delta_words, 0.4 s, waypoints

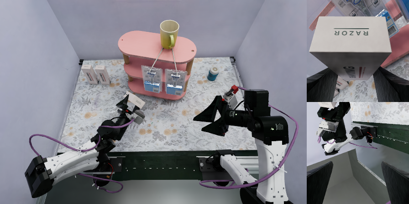R 170 606 263, -78 51 37, 50 86 -14, 85. L -113 691 422, 46 -18 87, 72 65 -25, 56. Camera 949, -2 86 51, 100 2 0

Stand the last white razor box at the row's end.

R up 2 near 2 tipnear 1 ccw 1 tipleft 1 open 1 L left 66 down 41 away 82 tipnear 13 ccw 4 tipright 15 close 10
